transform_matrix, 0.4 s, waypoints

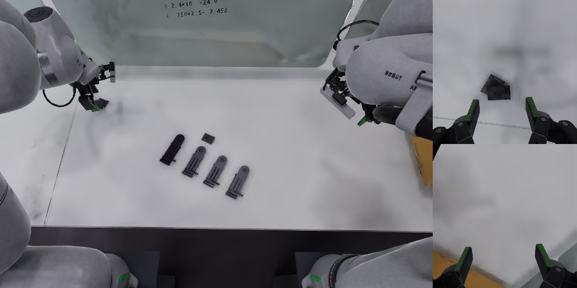R 386 -309 237, 0 0 -100, 77 63 0, 90. L 547 414 45, -1 0 -100, -98 -22 0, 70. Camera 3 2 849, 43 1 -90, 0 -100 -1
right matrix: -0.634 0.774 0.001 0.386 0.774 0.634 0.003 -0.309 0.002 0.003 -1.000 0.237; gripper: 0.090
left matrix: 0.217 -0.976 -0.005 0.547 -0.976 -0.217 0.002 0.414 -0.003 0.005 -1.000 0.045; gripper: 0.070

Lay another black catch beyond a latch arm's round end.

right matrix: -0.634 0.773 0.001 0.386 0.773 0.634 0.003 -0.309 0.002 0.003 -1.000 0.237; gripper: 0.091
left matrix: 0.217 -0.976 -0.002 0.553 -0.976 -0.217 -0.004 0.417 0.003 0.002 -1.000 0.045
